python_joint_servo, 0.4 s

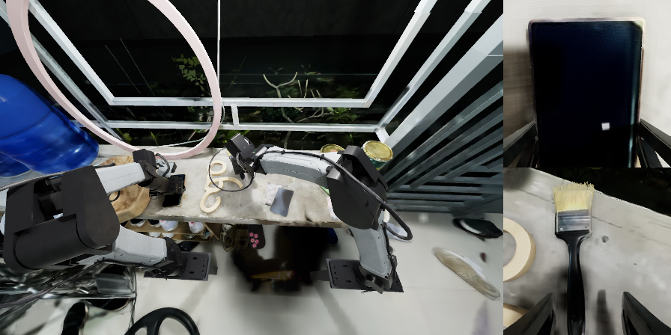R joints 52 126 97 -25 18 24, 383 107 73, 59 24 -77, 39 -92 0, 53. L joints 24 89 43 -28 6 15, 275 402 15, 28 2 -96, 14 -99 2, 77. Camera -25 34 619, 57 5 -82, 5 -100 -3
right.servo_j([0.910, 2.206, 1.696, -0.439, 0.318, 0.411])
right.gripper.move(0.053)
left.servo_j([0.411, 1.550, 0.746, -0.495, 0.097, 0.260])
left.gripper.move(0.077)

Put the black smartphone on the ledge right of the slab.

right.servo_j([0.926, 2.252, 1.751, -0.419, 0.342, 0.398])
right.gripper.move(0.052)
left.servo_j([0.413, 1.559, 0.727, -0.467, 0.089, 0.269])
left.gripper.move(0.036)
